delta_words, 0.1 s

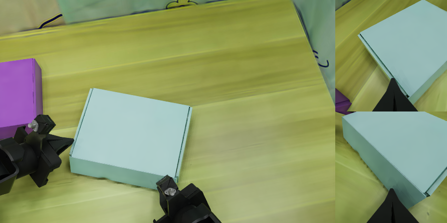R -12 751 161, -48 57 66, 80 -1 60, 0. L -199 713 250, 59 61 53, 66 1 -76, 0. Camera 775, 0 91 41, 100 0 0

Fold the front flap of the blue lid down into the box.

R right 2 down 2 away 10 cw 1 L right 1 down 4 near 3 tipnear 1 cw 1
